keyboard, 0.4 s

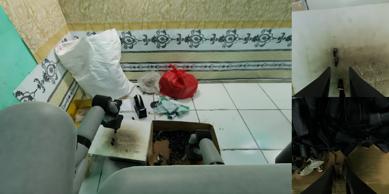R 245 807 317, 1 100 3, 100 0 -5, 17. L -169 642 421, 3 98 22, 97 2 -22, 26. Base. Camera 818, -1 71 70, 100 1 0

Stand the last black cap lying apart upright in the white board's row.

R> d1 s2 B 0 0 0.2
